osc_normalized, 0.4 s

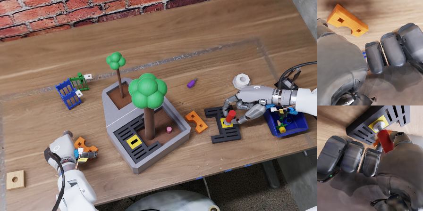R 435 -289 61, -23 58 -79, -97 -24 10, 18, tips -54 -152 228, -54 -180 230, -26 -148 133, -5 -150 127, 11 -158 120. L 483 217 41, 11 -14 -98, 79 62 0, 92, tips -87 117 216, -89 225 214, -34 149 119, -15 153 120, 4 157 115. Camera 37 86 1112, 44 -13 -89, -29 -96 0

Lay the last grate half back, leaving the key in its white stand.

[0.009, 0.018, -0.009, -0.003, 0.059, -0.279, 1.00, 0.000, 0.000, 0.000, 0.000, 0.000, 0.000, 0.000, 0.000, 0.000, 0.000, 0.000, 0.000, 0.000, 0.000, 0.000, 0.000, 0.000, 0.000, 0.000, 0.000, 0.000, -1.00, 0.000, 0.000, 0.000, 0.000, 0.000, 0.000, 0.000, 0.000, 0.000, 0.000, 0.000, 0.000, 0.000, 0.000, 0.000]
